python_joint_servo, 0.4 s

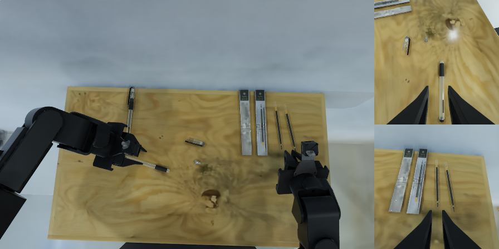R joints -7 8 1 -102 -9 3 61, 465 -225 67, 73 6 -69, 8 -100 1, 14. L joints 57 -32 -65 60 24 -77 -6, 454 125 74, -17 -67 -72, -97 25 0, 26. Camera 364 10 816, 22 1 -98, 2 -100 0
right.servo_j([-0.117, 0.137, 0.015, -1.773, -0.155, 0.048, 1.068])
right.gripper.move(0.014)
left.servo_j([0.999, -0.555, -1.143, 1.048, 0.414, -1.338, -0.101])
left.gripper.move(0.026)

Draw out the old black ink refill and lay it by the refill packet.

right.servo_j([-0.120, 0.146, 0.015, -1.786, -0.162, 0.051, 1.061])
right.gripper.move(0.015)
left.servo_j([0.998, -0.555, -1.146, 1.064, 0.410, -1.346, -0.096])
left.gripper.move(0.028)
